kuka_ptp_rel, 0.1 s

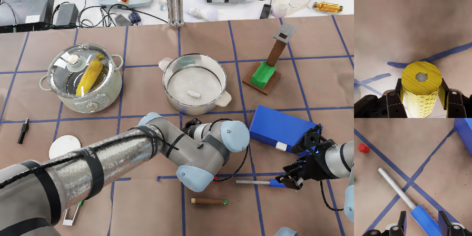R joints 55 -111 148 -116 -71 -77, 297 -312 79, 2 36 -93, 65 -71 -26, 45. L joints -131 -122 -104 -50 124 77, 446 14 28, 29 49 -82, -87 49 -1, 46. Camera 174 -15 800, 41 3 -91, -2 -100 -5

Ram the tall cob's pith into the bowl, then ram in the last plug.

R: PTP_REL {A1 -1.45, A2 -0.25, A3 0.30, A4 1.48, A5 0.70, A6 -10.18}
R: GRIP(44.0)
L: GRIP(5.5)
